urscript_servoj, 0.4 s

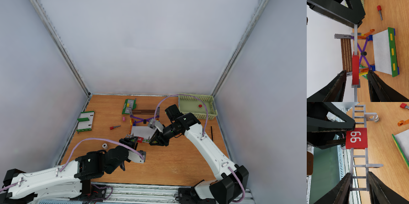R joints 29 86 85 -73 -48 -30, 201 -50 266, -20 75 -64, 85 -19 -49, 25. L joints -70 63 56 -29 -35 59, 202 33 270, 77 -43 -47, -49 9 -87, 33. Camera -51 -64 895, 63 2 -77, 3 -100 0
servoj([0.5117, 1.4935, 1.4791, -1.2679, -0.8366, -0.5186]) # right
rq_move(186) # right
servoj([-1.2277, 1.0984, 0.9834, -0.5026, -0.6164, 1.0222]) # left
rq_move(164) # left

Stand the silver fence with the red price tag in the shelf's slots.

servoj([0.5123, 1.4936, 1.4791, -1.2696, -0.8339, -0.5177]) # right
rq_move(255) # right
servoj([-1.2289, 1.0935, 0.9782, -0.4948, -0.6233, 1.0164]) # left
rq_move(255) # left
